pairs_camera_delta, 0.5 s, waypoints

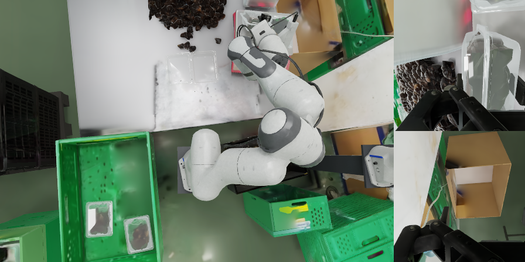R 984 -232 893, -9 -37 92, -100 0 -10, 88. L 280 -486 1023, -2 -72 69, -14 69 71, 59. Camera 1165, 9 -10 -99

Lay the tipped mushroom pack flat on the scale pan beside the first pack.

R: grip=+1 | L: position x=+6 y=-21 z=+22 rotation rx=+3.9 ry=+1.7 rz=-1.2 grip=-39
